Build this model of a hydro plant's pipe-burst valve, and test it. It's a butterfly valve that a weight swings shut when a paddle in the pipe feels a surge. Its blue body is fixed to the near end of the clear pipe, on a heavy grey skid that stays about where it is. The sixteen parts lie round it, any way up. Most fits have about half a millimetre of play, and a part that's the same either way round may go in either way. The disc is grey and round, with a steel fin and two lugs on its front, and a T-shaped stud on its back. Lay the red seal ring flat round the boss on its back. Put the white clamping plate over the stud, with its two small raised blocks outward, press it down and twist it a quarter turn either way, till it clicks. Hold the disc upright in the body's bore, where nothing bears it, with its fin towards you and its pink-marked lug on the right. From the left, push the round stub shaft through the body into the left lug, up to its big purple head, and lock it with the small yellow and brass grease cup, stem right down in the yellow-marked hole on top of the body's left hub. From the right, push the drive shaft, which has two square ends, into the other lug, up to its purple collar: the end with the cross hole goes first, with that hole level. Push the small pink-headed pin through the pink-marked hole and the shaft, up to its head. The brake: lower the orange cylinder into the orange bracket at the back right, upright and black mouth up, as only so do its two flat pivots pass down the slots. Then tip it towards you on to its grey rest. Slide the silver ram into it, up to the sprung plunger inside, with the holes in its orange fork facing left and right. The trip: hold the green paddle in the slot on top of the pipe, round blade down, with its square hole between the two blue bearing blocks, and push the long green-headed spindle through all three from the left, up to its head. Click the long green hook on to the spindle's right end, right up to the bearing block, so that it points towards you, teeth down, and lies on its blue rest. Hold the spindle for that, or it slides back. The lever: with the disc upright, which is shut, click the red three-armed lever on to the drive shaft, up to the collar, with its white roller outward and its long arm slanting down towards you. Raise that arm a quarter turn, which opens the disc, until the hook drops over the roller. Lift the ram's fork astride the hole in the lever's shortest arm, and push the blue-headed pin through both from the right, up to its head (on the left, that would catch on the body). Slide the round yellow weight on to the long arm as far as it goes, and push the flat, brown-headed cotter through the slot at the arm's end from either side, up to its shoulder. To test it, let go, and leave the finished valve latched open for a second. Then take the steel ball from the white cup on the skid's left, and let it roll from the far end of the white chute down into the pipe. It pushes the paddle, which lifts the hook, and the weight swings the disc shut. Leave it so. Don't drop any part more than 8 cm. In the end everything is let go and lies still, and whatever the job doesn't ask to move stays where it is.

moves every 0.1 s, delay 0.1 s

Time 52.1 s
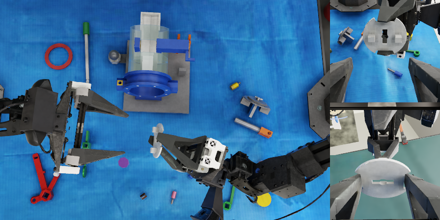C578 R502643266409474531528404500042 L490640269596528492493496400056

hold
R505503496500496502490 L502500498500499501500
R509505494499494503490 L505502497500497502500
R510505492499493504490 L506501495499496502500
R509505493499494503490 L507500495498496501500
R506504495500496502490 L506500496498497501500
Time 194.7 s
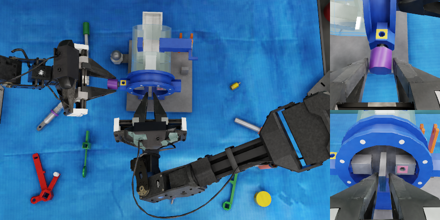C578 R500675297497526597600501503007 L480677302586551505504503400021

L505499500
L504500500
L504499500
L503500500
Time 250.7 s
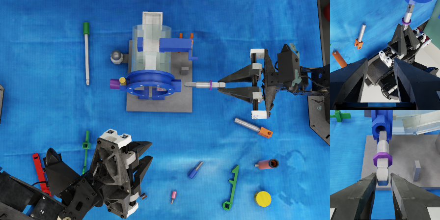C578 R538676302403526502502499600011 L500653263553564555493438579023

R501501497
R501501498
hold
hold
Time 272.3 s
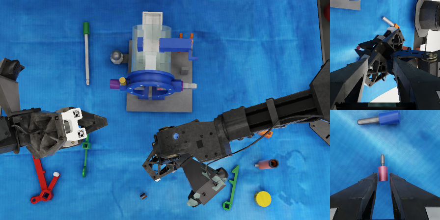C578 R518693264515599501426512433009 L479641274574559532561421504023

R491481512513483506492
R491480514514483505492
R489479516514484505492
R489478517514484505492
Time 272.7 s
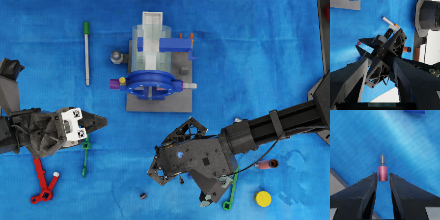C578 R517691268511597521442523422009 L479641274574559532561421504023

R489478516514484506492
R489478516515484505492
R491479517515485505492
R492481517516485504492
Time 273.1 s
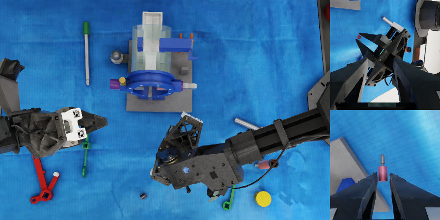C578 R515688273503593537455534417009 L479641274574559532561421504023

R492481516516485503492
R493481514516484503492
R493482513516484503492
R493483511516484502492
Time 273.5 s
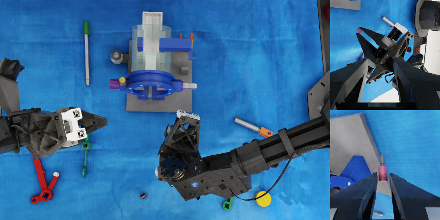C578 R513686278492583556472552419009 L479641274574559532561421504023

R493483509516484502492
R493485507516484502492
R494487506516483501492
R494488506516483501492
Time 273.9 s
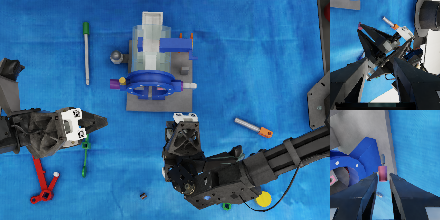C578 R512684280480571568487567427009 L479641274574559532561421504023

R495489506516484500492
R495489506516484500492
R495491506517484499492
R495491507517484498492
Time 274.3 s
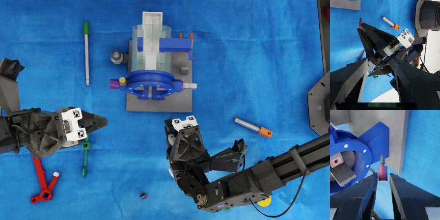C578 R511682281467558575501579439009 L479641274574559532561421504023

R494491508518484498492
R494492509518484498492
R494492509518485497492
R493490510519485497492
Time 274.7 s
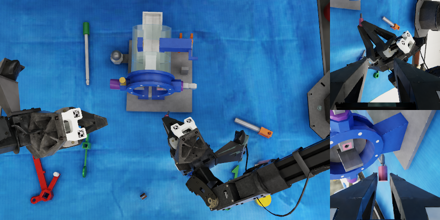C578 R509681283453543577512589457009 L479641274574559532561421504023

R493488510519485497492
R493487511520486497492
R492486512520487497492
R494490512514491498492
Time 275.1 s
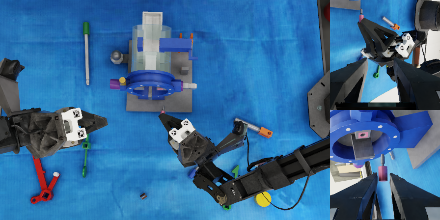C578 R507678284441529575522596480009 L479641274574559532561421504023

R496492515509496499492
R498494516505498500492
R498494516504499500492
R499494515
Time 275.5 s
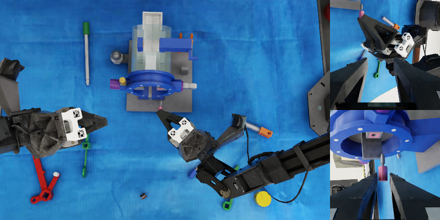C578 R506677287436523573525597491009 L479641274574559532561421504023

R499494513
R499493510
R498492508
R498492507
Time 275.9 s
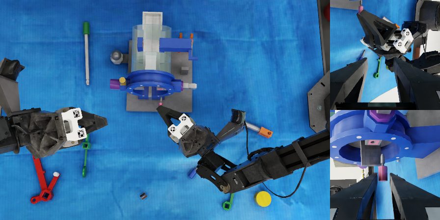C578 R506678289436523573525596492009 L479641274574559532561421504023

R498492507
R498492506
R499492506
R499493506
R499494503
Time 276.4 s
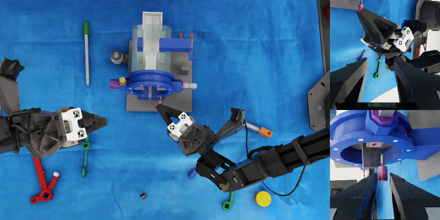C578 R506677290436522573525597492009 L479641274574559532561421504023

R500496501
R500498501
hold
hold
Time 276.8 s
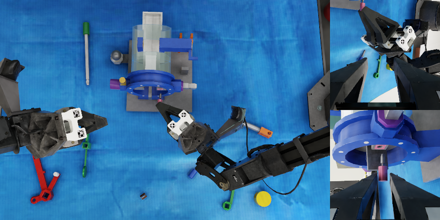C578 R506676291436522574524597492009 L479641274574559532561421504023

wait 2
R500500502502499500492
R499500503505498500492
R499500505504499500492
R499502505
R500504503
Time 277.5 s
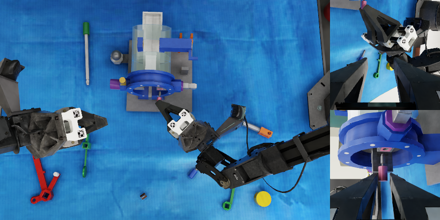C578 R505675292435518573523597496009 L479641274574559532561421504023

R500504501
R500504500
R500504500
R500504500
R500504500
R500504500
R500504500
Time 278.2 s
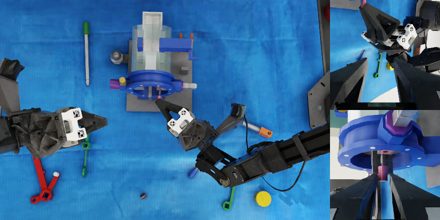C578 R505675292435518574524597497009 L479641274574559532561421504023

R500502500
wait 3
R500500501
R500500502
R500501503
R501501503
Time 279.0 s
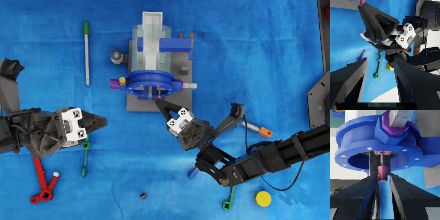C578 R505676293435518573524597497009 L479641274574559532561421504023

R501501503
R501500503
R501500503
hold
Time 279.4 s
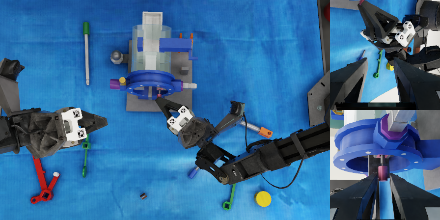C578 R505676293435519573524597497009 L479641274574559532561421504023

hold
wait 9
R500500502500499500492
R500500502500498500492
R500500503500497500492
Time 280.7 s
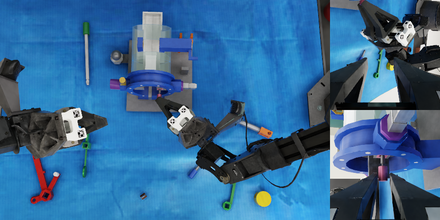C578 R505676294434519573524597497009 L479641274574559532561421504023

R500500504500497500492
R499500504
R499500504
R500500504
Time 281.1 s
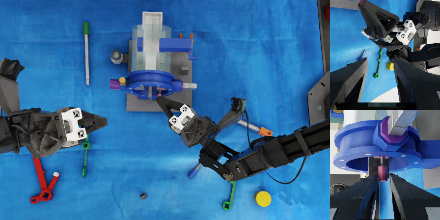C578 R506676294432519571524597498009 L479641274574559532561421504023

R500500504
R500500504
R499500503
R500500503
R500500503
R500501503
R499501502
R499500503
R500501503
R500500503
R500500503
R499499503
R500500504
R500501504
R500501505
R500501504
R500501504
R500500504
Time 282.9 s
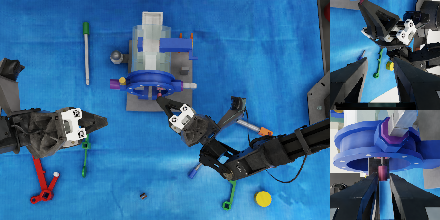C578 R505676294431519570524597498009 L479641274574559532561421504023

R500500504
R500500504
R500500504
R500501504
R500501504
R500501504
R500501504
R500500504
R500500504
R500501505
R500500504
R500501505
R500500505
R500501506
R500501506
R500501507
R500500507
R500500508
R500500508
R500500507
R500501507
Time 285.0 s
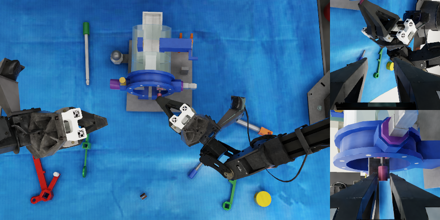C578 R505676294431519570524597498009 L479641274574559532561421504022

R500501507
R500500507
R500501507
R501501508
R501501508
R501501508
R500500508
R500500508
R500500507
R500500507
R501501508
R500500508
R501501506
R501501504
R501501502
R500501500501501500492
R500500497
R499501491
R500501492
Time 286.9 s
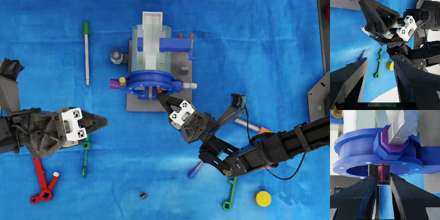C578 R506676296432519571524597498009 L479641274574559532561421504022

R500501492
R499501493
R499501494
R500501495
R499501497
R499501495
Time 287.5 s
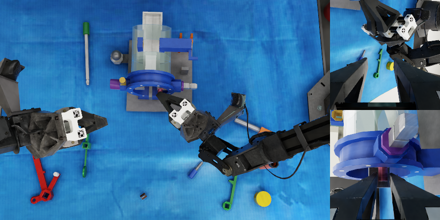C578 R506676297432519571524597497009 L479641274574559532561421504022

R499501494
R500501494
R500501494
R500501494
R500501494
R500501494
R500501494
R500501495
R500501495
R500500496
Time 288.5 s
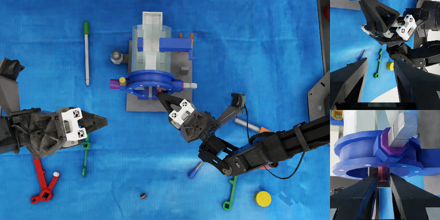C578 R506676296432518571524597498009 L479641274574559532561421504022

R500500497
R500500497
R500500497
R500500497
R500500498
R500501500
R500500503
R500500503
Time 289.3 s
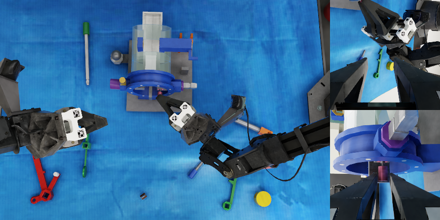C578 R506676295431518570524597499009 L479641274574559532561421504022

R500500503
R500501502
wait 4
R500500502
R500500504
R500500504
R500501506
R500500506
R500500508
R500500508
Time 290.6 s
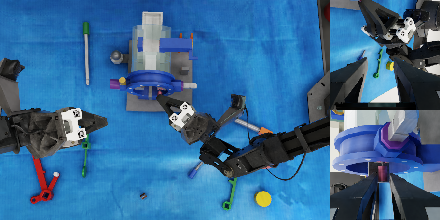C578 R505676295431518570524597500009 L479641274574559532561421504022

R500500508
R500500508
R501500508
R501500508
R501500508
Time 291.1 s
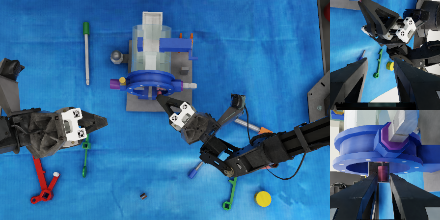C578 R505676295430518569524597500009 L479641274574559532561421504022

R500499507
R500499507
R500500507
R500499506
R500499505
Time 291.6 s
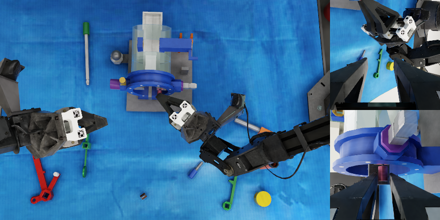C578 R505676296431518570524597500009 L479641274574559532561421504022

R500499505
R500500505
R500499504
R500499505
R500499505
R500499505
R500500505
R500499504
R500499504
R500499504
R501500505
R501499505
R501500505
R500499505
R500499503
R499499503
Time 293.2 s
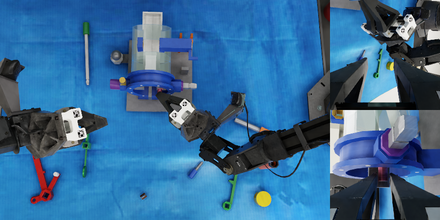C578 R505676297431518570524597499009 L479641274574559532561421504022

R500500504
R501500504
R501500503
R501500503
R500499503
R500499503
R500499503
R501499503
R501499503
R501499503
R500499503
R500499502
R501500503
R500499502
R500500502
R500500502
R501500503
R501500504
R501500505
R501500505
R500500506
R499500506
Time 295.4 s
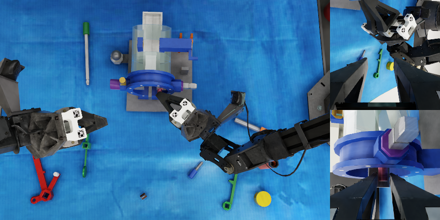C578 R505676297430518569524597499009 L479641274574559532561421504022

R500500506
R501500506
R500500506
R500500506
R500500506
R500500506
R500500506
R500500506
R501500507
R500500506
R501500507
R500500506
R501500507
R500500504500500500492
R500500500
R499500500500500500514
R499500501500500500508
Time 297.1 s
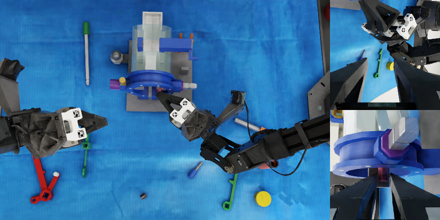C578 R505676297430518569524597499010 L479641274574559532561421504022

hold
R500500495
R500499495
R500499495
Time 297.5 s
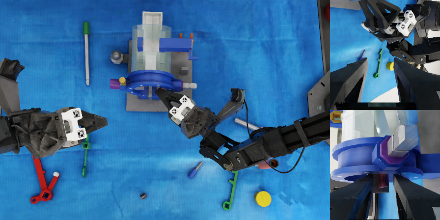C578 R505676298431519570524597498017 L479641274574559532561421504022

R499499494
R499499495
R500500495
R509497486500499500521
R519495477498500500521
R521494473491504502512
R517492474485507503500
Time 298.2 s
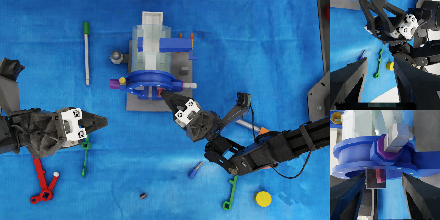C578 R510676295432520571525597496037 L479641274574559532561421504022

R514493477481509504500
R511494478479510504500
R509495477478509504500
R509495476478508505500
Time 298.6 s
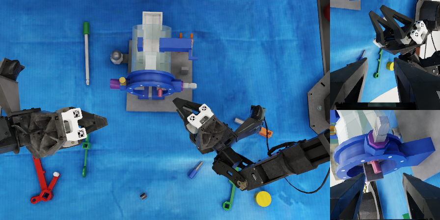C578 R516675290441533574521594474037 L479641274574559532561421504022

R510496476478508505500
R510496475477508505500
R511496474477507504500
R511496474477507504500
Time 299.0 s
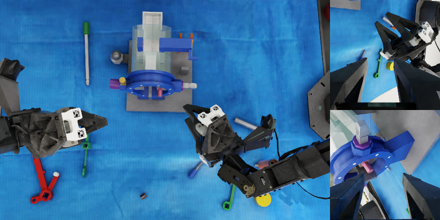C578 R522675285449549571513585450037 L479641274574559532561421504022

R510496474477507505500
R510497475477507505500
R510496475477507505500
R511496475477506505500
